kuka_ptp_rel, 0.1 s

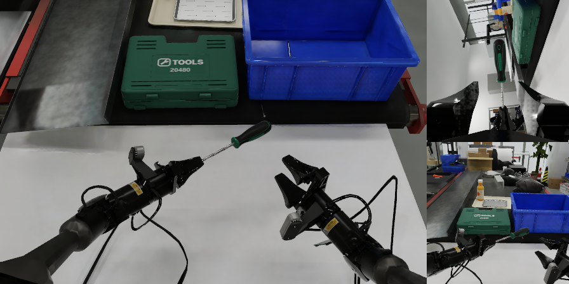R joints 2 100 -39 -36 -59 -62, 439 -170 204, 85 53 0, -8 12 -99, 57. L joints -15 111 -67 55 -50 -104, 458 20 208, 57 -82 -7, 32 30 -90, 6. Camera 1 1 883, 61 -2 -79, -3 -100 1

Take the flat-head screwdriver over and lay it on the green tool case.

R: PTP_REL {A1 -0.04, A2 0.01, A3 -0.11, A4 -0.03, A5 0.08, A6 0.10}
R: GRIP(57.5)
L: PTP_REL {A1 0.14, A2 1.20, A3 -1.79, A4 -1.90, A5 0.97, A6 0.68}
L: GRIP(0.0)
